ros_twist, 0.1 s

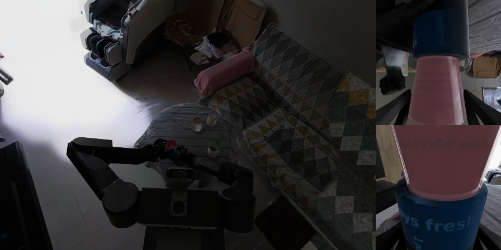R 392 96 53, 39 92 1, 92 -39 1, 65. L 384 93 156, 53 -66 -54, 78 63 -1, 62. Camera -105 -36 1234, 51 3 -86, 4 -100 0

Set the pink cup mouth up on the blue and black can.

right_twist: {linear: {x: 0.000, y: 0.000, z: 0.000}, angular: {x: 0.00, y: 0.00, z: 0.00}}
right_gripper: {position: 0.063}
left_twist: {linear: {x: 0.003, y: 0.003, z: 0.001}, angular: {x: 0.00, y: 0.00, z: 0.00}}
left_gripper: {position: 0.084}
